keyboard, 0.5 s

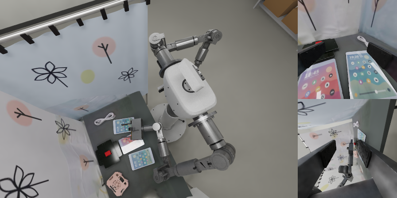R 93 1090 479, -86 14 -49, 21 97 -10, 45. L -217 1180 142, -95 32 -6, -6 3 100, 94. Camera 1302, 0 94 34, 100 0 0

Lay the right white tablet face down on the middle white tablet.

R> x1 L> d4 f23 w52 i2 e20 j1
